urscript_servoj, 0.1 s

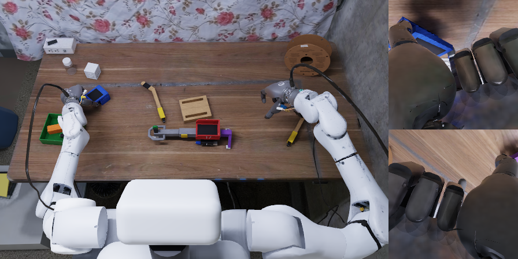R joints -63 -69 12 -121 -20 2 51, 510 -303 227, 0 0 -100, -100 -3 0, 56, tips -61 -129 237, -58 -197 237, -23 -145 131, -4 -146 130, 13 -153 123. L joints 41 33 12 -80 45 27 -17, 663 432 38, 19 -18 -97, 66 75 -1, 63, tips -68 138 220, -71 216 218, -29 158 121, -10 158 117, 5 162 110. Camera -166 -42 1252, 50 1 -87, 1 -100 0
servoj([-1.1011, -1.2090, 0.2030, -2.1058, -0.3481, 0.0409, 0.8875]) # right
rq_move(102) # right
set_thumb([-0.061, -0.129, 0.237]) # right
set_index([-0.058, -0.197, 0.237]) # right
set_middle([-0.023, -0.145, 0.131]) # right
set_ring([-0.004, -0.146, 0.130]) # right
set_little([0.013, -0.153, 0.123]) # right
servoj([0.7195, 0.5796, 0.2123, -1.3952, 0.7926, 0.4679, -0.2982]) # left
rq_move(84) # left
set_thumb([-0.068, 0.138, 0.220]) # left
set_index([-0.071, 0.216, 0.218]) # left
set_middle([-0.029, 0.158, 0.121]) # left
set_ring([-0.010, 0.158, 0.117]) # left
set_little([0.005, 0.162, 0.110]) # left

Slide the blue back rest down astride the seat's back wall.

rq_move(94) # right
set_thumb([-0.061, -0.130, 0.237]) # right
servoj([0.7201, 0.5824, 0.2100, -1.4011, 0.7932, 0.4695, -0.3019]) # left
rq_move(198) # left
set_index([-0.070, 0.215, 0.218]) # left
